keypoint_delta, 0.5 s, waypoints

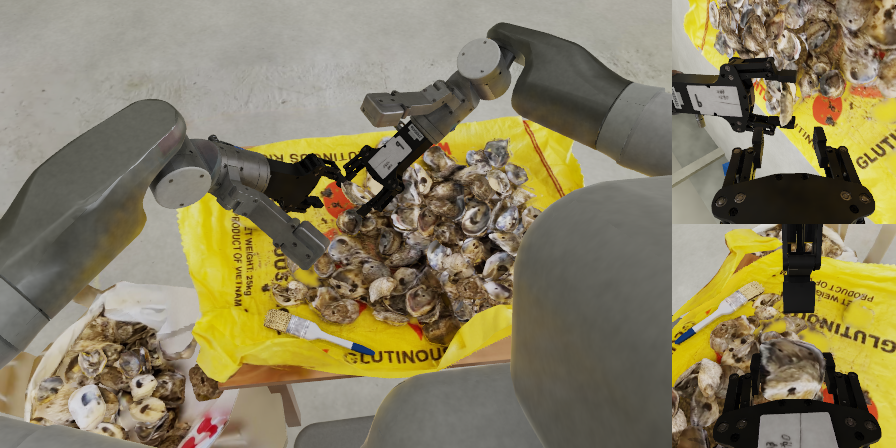R 32 629 436, -70 58 -42, -51 0 86, 53. L -18 582 410, 61 71 36, -61 71 -36, 45. Camera 782, 0 86 52, 100 0 0

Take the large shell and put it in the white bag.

R499498500478500537520499466 L520521510501501500501500499
